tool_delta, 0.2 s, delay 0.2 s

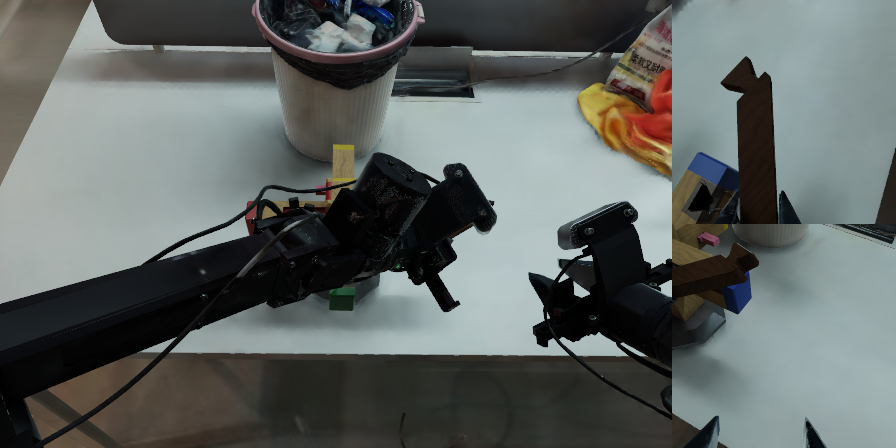R 253 503 294, -35 58 74, 91 0 42, 39. L 136 511 352, 64 58 49, 47 21 -86, 16. Camera 716, 2 81 58, 100 -2 0

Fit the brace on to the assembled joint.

R500500500500500500501 L470481491500470475484
